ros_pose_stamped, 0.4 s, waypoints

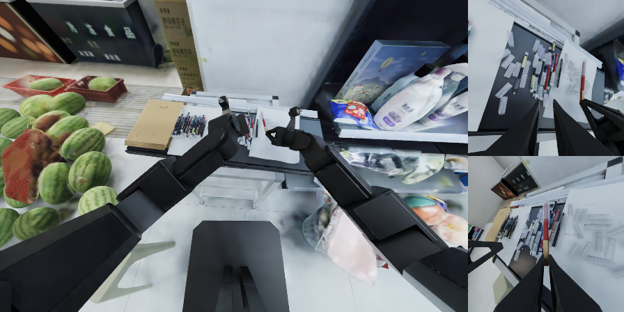R 574 -115 79, 64 54 -55, 25 -82 -52, 8. L 572 5 102, 58 -30 -76, 10 -90 43, 21. Base. Camera 219 26 531, 48 0 -88, 1 -100 1
right_pose: {position: {x: 0.5736, y: -0.1149, z: 0.0786}, orientation: {x: -0.880, y: -0.017, z: -0.367, w: 0.301}}
right_gripper: {position: 0.0080}
left_pose: {position: {x: 0.5722, y: 0.0054, z: 0.1024}, orientation: {x: 0.932, y: 0.112, z: 0.285, w: 0.194}}
left_gripper: {position: 0.0210}
base: {forward: 0.0000, left: 0.0000, turn_left: 0.000}

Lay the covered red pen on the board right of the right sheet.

right_pose: {position: {x: 0.5853, y: -0.2607, z: 0.0702}, orientation: {x: -0.910, y: 0.032, z: -0.400, w: 0.103}}
right_gripper: {position: 0.0034}
left_pose: {position: {x: 0.5417, y: -0.0244, z: 0.0699}, orientation: {x: 0.960, y: 0.046, z: 0.270, w: 0.051}}
left_gripper: {position: 0.0206}
base: {forward: 0.0000, left: 0.0000, turn_left: -0.001}
